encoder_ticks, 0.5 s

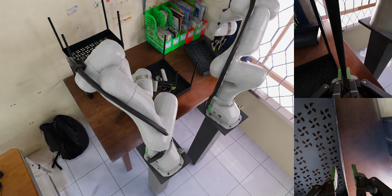R joints -55 43 9 -110 -19 153 -14, 425 -677 94, -1 -5 -100, -28 -96 6, 36. L joints 41 47 -56 -148 -59 150 160, 275 -94 171, -31 -85 -43, -94 34 0, 11. Camera -285 499 1219, 46 -32 -83, -57 -82 -1
1419,2533,2145,791,1829,3793,1887,36,2511,2588,1410,368,1376,3754,3869,11

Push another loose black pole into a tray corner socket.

1419,2533,2145,791,1829,3793,1887,36,2548,2644,1407,369,1460,3790,3832,0
